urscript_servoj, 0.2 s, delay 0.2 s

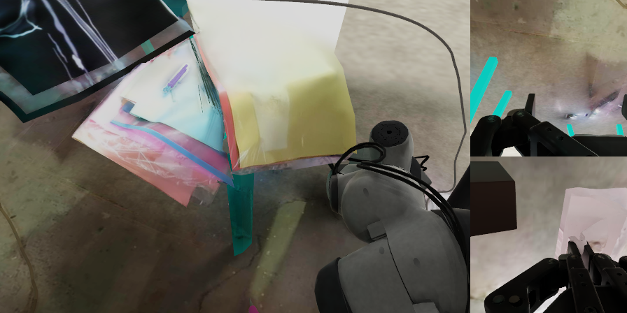R joints -132 -57 137 -92 25 154 92, 765 -189 53, 40 -25 -88, 91 8 40, 8. L joints 4 -37 42 -136 4 129 42, 352 654 398, 50 1 -87, 0 100 2, 87. Camera -31 0 870, 68 22 -70, 32 -95 0
servoj([-2.2978, -0.9938, 2.3958, -1.6137, 0.4448, 2.6939, 1.6064]) # right
rq_move(230) # right
servoj([0.0676, -0.6471, 0.7363, -2.3678, 0.0651, 2.2513, 0.7379]) # left
rq_move(1) # left

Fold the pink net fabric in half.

servoj([-2.2472, -0.9642, 2.3556, -1.6725, 0.4892, 2.7462, 1.6479]) # right
rq_move(255) # right
